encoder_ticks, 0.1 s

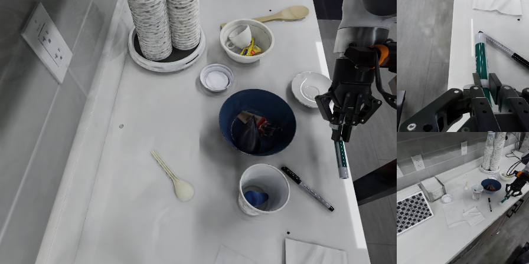R joints 9 9 -25 -138 58 114 31, 449 43 72, 2 76 -65, 100 2 6, 17. Camera 748 307 573, 3 -45 -89, -100 -5 0
2150,2155,1760,480,2708,3346,2401,17

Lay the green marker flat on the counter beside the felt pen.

2133,2251,1766,519,2764,3316,2353,0
